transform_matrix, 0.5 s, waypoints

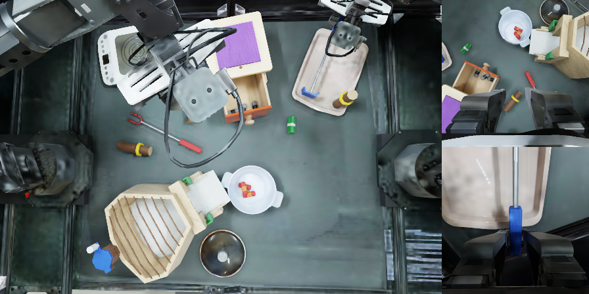R 377 -277 49, 3 1 -100, 38 92 2, 14. L 117 67 282, -29 -19 -94, -61 79 3, 26. Camera -1 5 702, 9 3 -100, 0 -100 -3
right matrix: -0.925 0.380 0.026 0.377 0.381 0.925 0.013 -0.277 -0.019 0.022 -1.000 0.049; gripper: 0.014
left matrix: -0.736 -0.609 -0.295 0.117 -0.581 0.792 -0.186 0.067 0.347 0.034 -0.937 0.282; gripper: 0.026

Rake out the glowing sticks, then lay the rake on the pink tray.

right matrix: -0.927 0.375 -0.006 0.373 0.375 0.927 -0.004 -0.281 0.005 -0.006 -1.000 0.026; gripper: 0.000
